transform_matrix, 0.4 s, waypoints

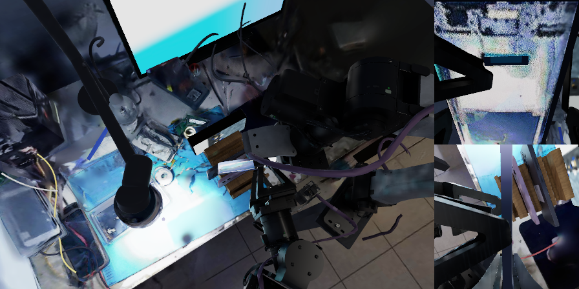R 201 -194 236, 16 18 -97, 77 -64 1, 5. L 217 -157 213, 82 -58 -1, -1 0 -100, 89. Camera 184 12 762, 23 -26 -94, -75 -66 0
right matrix: 0.622 0.767 0.159 0.201 0.745 -0.642 0.182 -0.194 0.242 0.006 -0.970 0.236; gripper: 0.005
left matrix: -0.575 -0.006 0.818 0.217 -0.818 0.005 -0.575 -0.157 -0.001 -1.000 -0.008 0.213; gripper: 0.089

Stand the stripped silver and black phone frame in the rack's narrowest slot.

right matrix: 0.622 0.766 0.163 0.202 0.742 -0.643 0.189 -0.193 0.249 0.003 -0.968 0.234; gripper: 0.000
left matrix: -0.576 -0.007 0.817 0.209 -0.817 0.032 -0.576 -0.149 -0.022 -0.999 -0.024 0.209; gripper: 0.090
